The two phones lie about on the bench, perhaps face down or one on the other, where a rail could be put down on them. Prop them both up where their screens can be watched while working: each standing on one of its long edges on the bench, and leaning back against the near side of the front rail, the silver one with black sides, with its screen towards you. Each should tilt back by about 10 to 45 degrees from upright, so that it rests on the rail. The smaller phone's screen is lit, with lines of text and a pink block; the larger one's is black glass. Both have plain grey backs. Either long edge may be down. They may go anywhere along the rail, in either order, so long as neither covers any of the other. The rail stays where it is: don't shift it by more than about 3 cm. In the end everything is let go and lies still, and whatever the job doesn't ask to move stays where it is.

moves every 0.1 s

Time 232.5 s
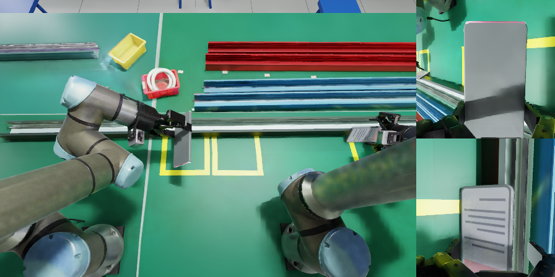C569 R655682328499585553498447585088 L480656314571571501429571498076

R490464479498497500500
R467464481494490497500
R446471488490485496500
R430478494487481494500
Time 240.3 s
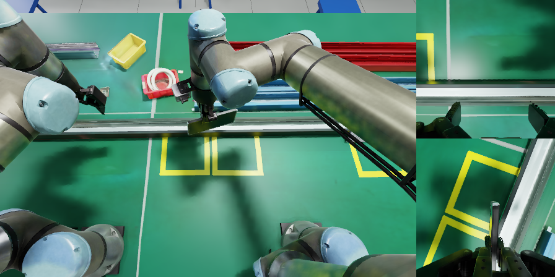C569 R498654323498599484468515594009 L411638322500600500400500498087

R512537492478531491492
R510541498484522492492
R506538502490515493492
R503531503496506496492
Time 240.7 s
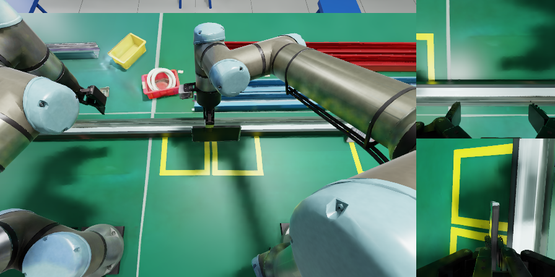C569 R501668322500594466496534594009 L411638322500600500400500498087

R502526502499503498492
R501518500
R501512499
R501505500
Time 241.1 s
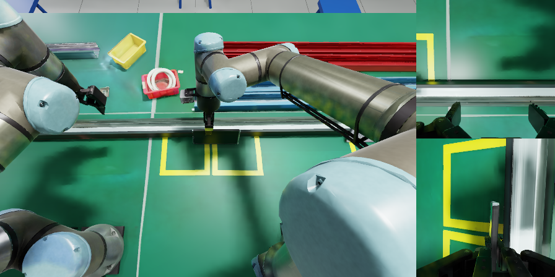C569 R501674322501594466498535594009 L411638322500600500400500498087

R501502500
hold
hold
R501500500500500500532
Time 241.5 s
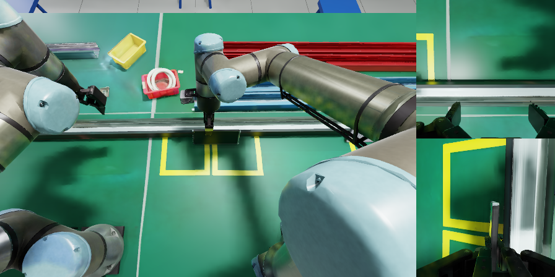C569 R501674322501594465498535594009 L411638322500600500400500498087

R500500500500500500532
R500500500500500500532
R500499500500500500519
R500493503500500500506
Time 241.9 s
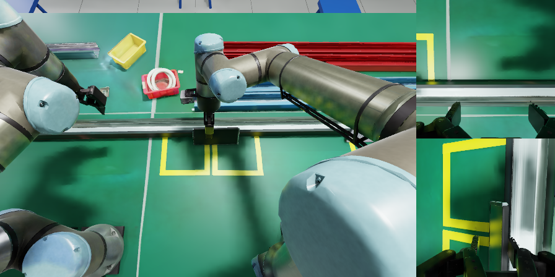C569 R501674322501594465498535594041 L411638322500600500400500498087

R500486505
R500468511
R500455514
R499445513
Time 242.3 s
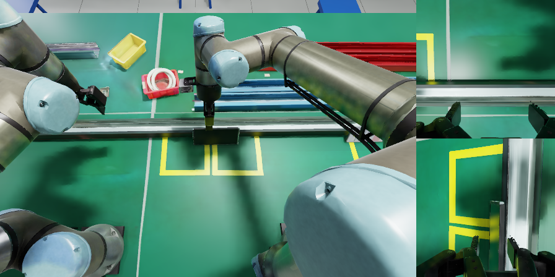C569 R501662326501594465498535594041 L411638322500600500400500498087

R500445508
R500458503
R500471502
R500488500
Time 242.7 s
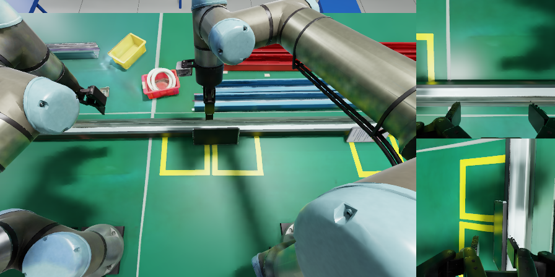C569 R501648328501594465498535594041 L411638322500600500400500498087

R500494500
hold
hold
hold
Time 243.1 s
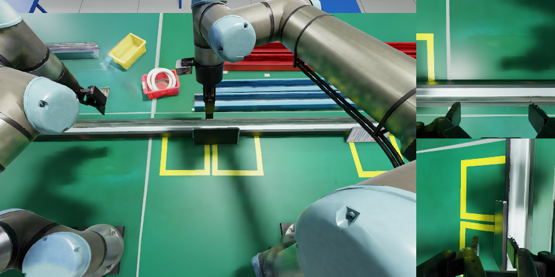C569 R501648328501594465498535594041 L411638322500600500400500498087

hold
hold
hold
hold
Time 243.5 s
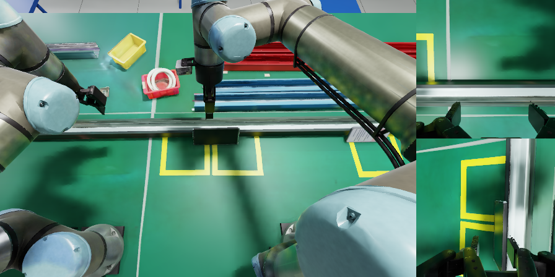C569 R501648328501594465498535594041 L411638322500600500400500498087

hold
hold
hold
hold
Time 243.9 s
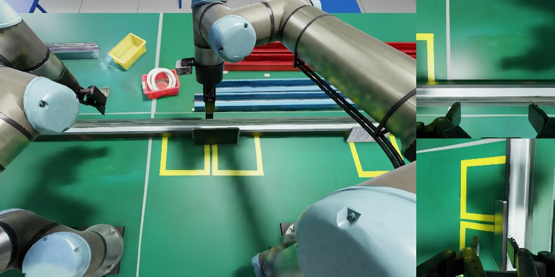C569 R501648328501594465498535594041 L411638322500600500400500498087

done
